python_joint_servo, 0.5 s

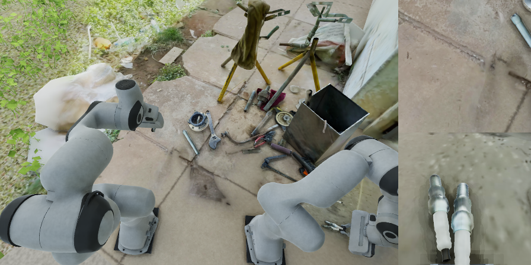R joints -49 43 -39 -126 44 112 -145, 37 -697 13, 24 57 -79, 92 -39 0, 10. L joints -1 -38 0 -158 -1 120 44, 333 299 324, 1 -1 -100, 2 -100 1, 78. Camera -196 8 1134, 55 3 -83, 8 -100 1
right.servo_j([-0.853, 0.749, -0.681, -2.193, 0.764, 1.955, -2.534])
right.gripper.move(0.010)
left.servo_j([-0.009, -0.666, 0.000, -2.752, -0.016, 2.093, 0.767])
left.gripper.move(0.078)

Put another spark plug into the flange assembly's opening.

right.servo_j([-0.831, 0.683, -0.711, -2.222, 0.717, 1.939, -2.507])
right.gripper.move(0.003)
